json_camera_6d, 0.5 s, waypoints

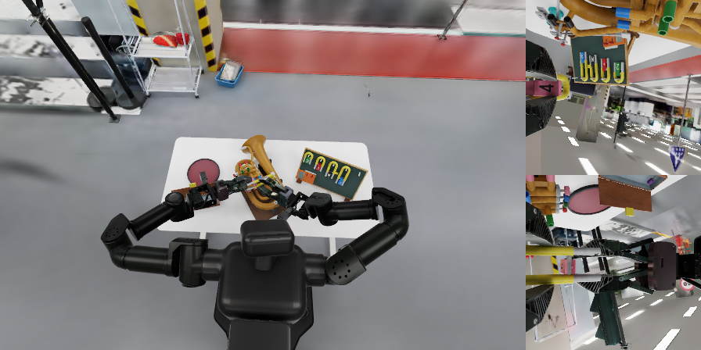R -16 35 1255, -82 -44 36, 4 -68 -73, 46. L -59 27 1256, 89 -30 34, 5 -68 -73, 19. Camera 1415, -1 -47 -88
{"right": {"position": [-0.016, 0.035, 1.255], "rotation": [-0.566, 0.587, -0.579, 0.044, -0.680, -0.732], "gripper": 0.046}, "left": {"position": [-0.059, 0.027, 1.256], "rotation": [-0.451, -0.671, 0.589, 0.052, -0.678, -0.733], "gripper": 0.019}}

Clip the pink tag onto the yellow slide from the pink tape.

{"right": {"position": [-0.016, 0.035, 1.255], "rotation": [-0.565, 0.587, -0.579, 0.044, -0.680, -0.732], "gripper": 0.032}, "left": {"position": [-0.058, 0.028, 1.256], "rotation": [-0.447, -0.668, 0.595, 0.053, -0.683, -0.728], "gripper": 0.033}}
